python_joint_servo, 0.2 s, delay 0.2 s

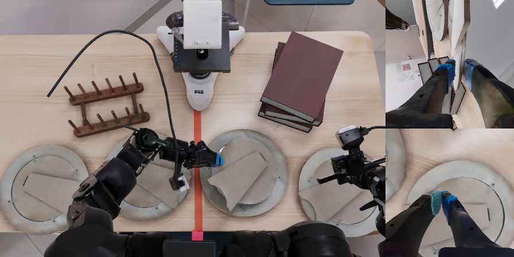R joints -27 56 14 88 50 24 -41, 235 -334 118, 45 14 -88, 30 -95 0, 0. L joints -35 -11 58 36 73 28 -63, 248 -58 80, -16 -91 -38, 7 38 -92, 9. Camera 7 3 998, 34 1 -94, -2 -100 -1
right.servo_j([-0.473, 0.971, 0.237, 1.542, 0.867, 0.422, -0.722])
right.gripper.move(0.000)
left.servo_j([-0.608, -0.190, 1.009, 0.620, 1.276, 0.483, -1.096])
left.gripper.move(0.009)

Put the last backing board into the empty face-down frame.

left.servo_j([-0.641, -0.237, 1.151, 0.752, 1.274, 0.331, -0.973])
left.gripper.move(0.059)
